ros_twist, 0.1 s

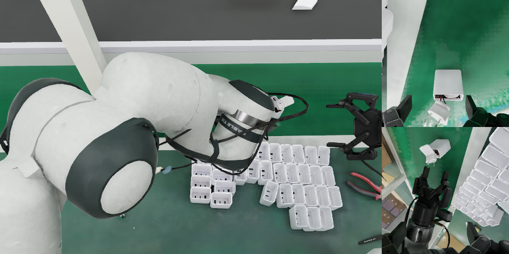R 391 -326 225, 31 78 -55, -82 -7 -56, 89. L 510 -230 75, 25 -59 -77, 92 38 0, 80. Camera 71 1 951, 41 -1 -91, -2 -100 0

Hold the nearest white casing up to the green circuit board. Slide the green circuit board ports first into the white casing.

right_twist: {linear: {x: 0.000, y: 0.000, z: 0.000}, angular: {x: 0.00, y: 0.00, z: 0.00}}
right_gripper: {position: 0.089}
left_twist: {linear: {x: 0.005, y: -0.001, z: -0.002}, angular: {x: 0.00, y: 0.00, z: 0.00}}
left_gripper: {position: 0.080}
